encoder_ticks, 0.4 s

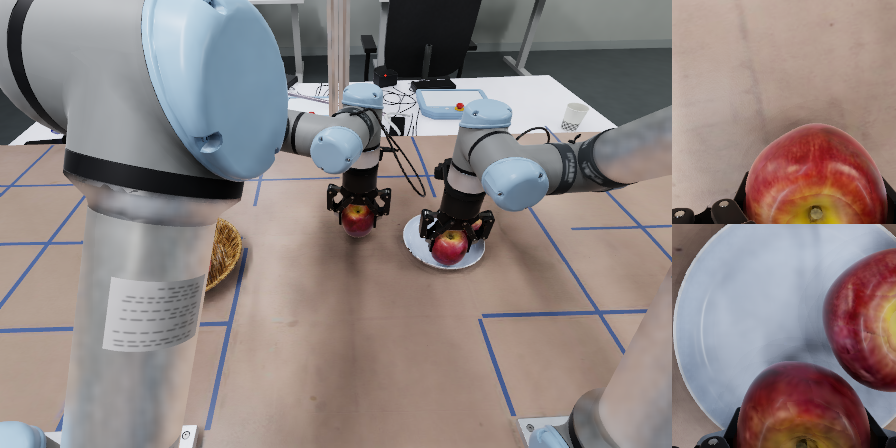R joints 93 -77 124 -137 -91 8, 456 -214 43, 0 0 -100, -8 -100 0, 75. L joints -114 -125 -89 -56 90 -14, 554 -23 35, -1 0 -100, -18 -98 0, 77. Camera -90 43 625, 74 -2 -68, -3 -100 -1
3106,1169,3455,486,1014,2137,75,746,624,1039,1410,3072,1883,77

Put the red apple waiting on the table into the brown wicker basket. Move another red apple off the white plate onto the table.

3193,1127,3377,608,1013,2224,35,803,724,994,1355,3072,2011,38
